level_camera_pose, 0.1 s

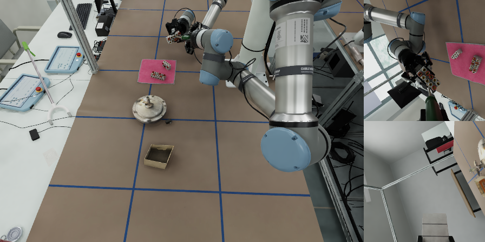R -45 706 1073, -28 -14 -95, 36 90 -24, 37. L 22 593 894, -37 48 79, -33 73 -60, 23. Camera 1002, 0 81 58, 100 0 0
R489676518472486405536590476037 L506648474463548579467573440023

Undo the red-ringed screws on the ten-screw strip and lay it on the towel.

R490671515476479405545584470000 L506648474463548579467573440000
